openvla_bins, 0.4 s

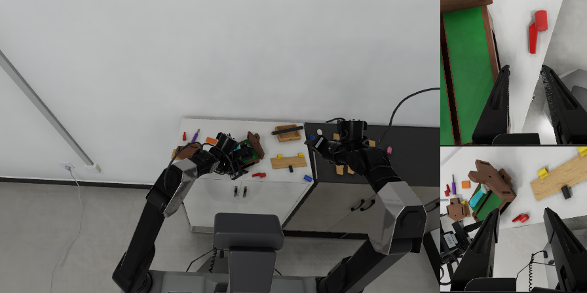R 316 0 855, -32 -14 94, 75 56 34, 44. L 98 87 984, 66 21 73, 27 83 -49, 30. Camera 927, 0 -56 -83

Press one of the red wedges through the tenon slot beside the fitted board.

128 128 128 128 128 128 108 140 135 131 121 136 127 71
